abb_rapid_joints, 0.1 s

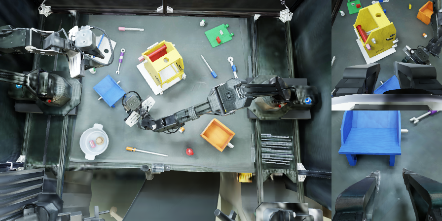R joints 17 47 -13 -78 52 112, -29 152 34, 59 63 -51, 73 -68 2, 29. L joints 5 -42 28 3 62 -3, 37 201 328, 8 -65 -75, -99 -12 -1, 21. Camera -267 -11 1064, 19 0 -98, 2 -100 1
T_ROB_R: MoveAbsJ [17.4,47.2,-13.3,-77.7,51.9,111.9], vmax, fine, tool0;
T_ROB_R: g_MoveTo 29.3;
T_ROB_L: MoveAbsJ [5.0,-42.2,27.5,3.1,62.4,-3.2], vmax, fine, tool0;
T_ROB_L: g_MoveTo 20.8;

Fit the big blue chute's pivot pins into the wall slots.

T_ROB_R: MoveAbsJ [18.3,48.3,-14.9,-78.2,55.0,114.6], vmax, fine, tool0;
T_ROB_R: g_MoveTo 28.0;
T_ROB_L: MoveAbsJ [5.2,-40.7,27.5,3.0,62.3,-3.4], vmax, fine, tool0;
T_ROB_L: g_MoveTo 20.0;
